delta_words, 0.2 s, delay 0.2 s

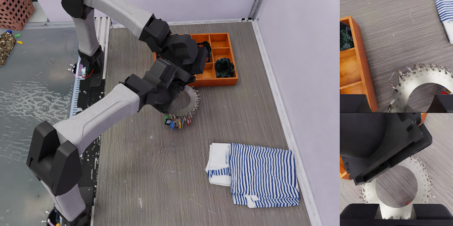R -12 714 382, 38 83 41, 76 -3 -65, 11. L 42 733 489, 50 85 -13, -26 0 -97, 28. Camera 832, 0 89 45, 100 0 0

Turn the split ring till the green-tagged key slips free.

R left 12 down 5 near 17 tipnear 6 cw 1 tipleft 7 close 1 L right 2 down 3 tipnear 1 close 28
